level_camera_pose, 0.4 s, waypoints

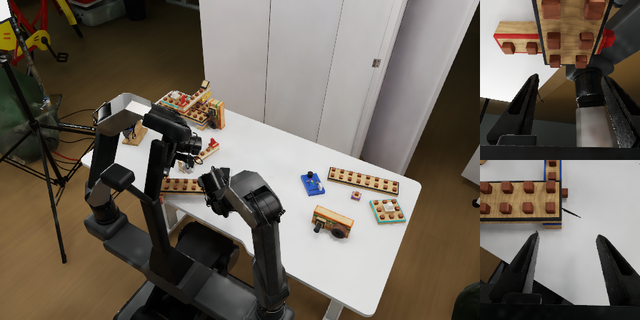R -49 945 819, 3 65 76, 100 2 -5, 61. L -282 943 901, -35 94 2, -4 1 -100, 71. Camera 1042, 0 69 72, 100 0 0
R488736455503565576600502495061 L429736475465594502496501400071

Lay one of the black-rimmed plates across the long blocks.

L428743476465594502497501400072
